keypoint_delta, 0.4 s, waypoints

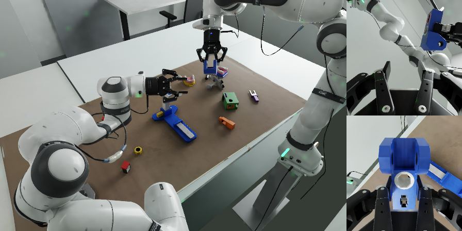R 173 523 824, 0 79 -62, -96 17 22, 37. L 51 530 709, 100 2 6, -3 -62 78, 55. Camera 868, 0 70 71, 100 0 0

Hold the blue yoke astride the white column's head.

R449482434472489490542468462 L501499500499501500499501500
